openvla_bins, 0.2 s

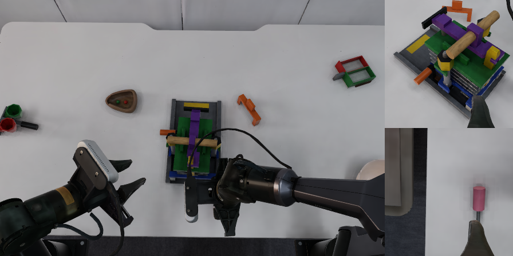R 68 175 738, -5 39 92, -5 -92 39, 41. L -119 91 615, 63 -24 74, 64 71 -31, 40. Camera 858, 0 -38 -92

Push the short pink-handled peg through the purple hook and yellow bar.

128 132 134 129 129 125 106 128 128 128 128 128 128 104
